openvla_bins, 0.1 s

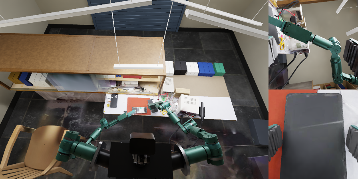R 205 160 1611, -15 -5 99, 96 -24 14, 75. L -5 224 1416, 88 -45 15, -1 -32 -95, 79. Camera 1528, 1 -47 -88

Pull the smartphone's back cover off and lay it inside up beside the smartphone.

128 128 128 128 128 128 205 128 128 128 128 128 128 255
